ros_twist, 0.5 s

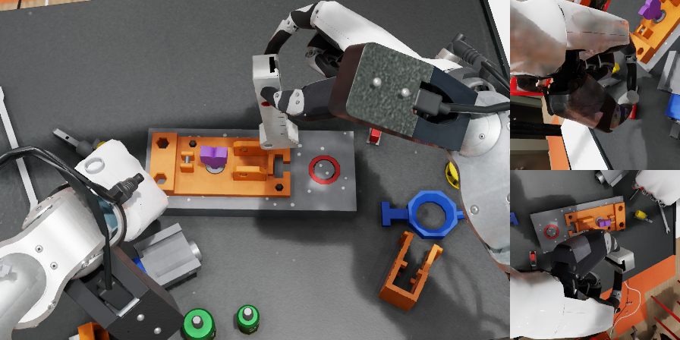R 408 -17 222, 12 79 -60, 99 -10 6, 22, tips 11 85 182, 0 123 182, -11 82 116, -28 85 117, -46 87 119. L 327 152 87, -1 42 -91, -66 68 32, 15, tips 6 -86 182, -4 -119 178, -16 -83 118, -33 -83 117, -51 -87 118. Camera 94 36 769, 39 -5 -92, -14 -99 0

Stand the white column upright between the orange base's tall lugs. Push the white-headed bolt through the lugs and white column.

right_twist: {linear: {x: -0.001, y: 0.011, z: -0.020}, angular: {x: 0.16, y: 0.07, z: -0.08}}
right_gripper: {position: 0.000}
right_thumb: {thumb_x: 0.000, thumb_y: 0.000, thumb_z: 0.000}
right_index: {index_x: 0.000, index_y: 0.000, index_z: 0.000}
right_middle: {middle_x: 0.000, middle_y: 0.000, middle_z: 0.000}
right_ring: {ring_x: 0.000, ring_y: 0.000, ring_z: 0.000}
right_little: {little_x: 0.000, little_y: 0.000, little_z: 0.000}
left_twist: {linear: {x: 0.007, y: -0.057, z: -0.001}, angular: {x: -0.29, y: -0.14, z: -0.63}}
left_gripper: {position: 0.000}
left_thumb: {thumb_x: 0.000, thumb_y: 0.000, thumb_z: 0.000}
left_index: {index_x: 0.000, index_y: 0.000, index_z: 0.000}
left_middle: {middle_x: 0.000, middle_y: 0.000, middle_z: 0.000}
left_ring: {ring_x: 0.000, ring_y: 0.000, ring_z: 0.000}
left_little: {little_x: 0.000, little_y: 0.000, little_z: 0.000}
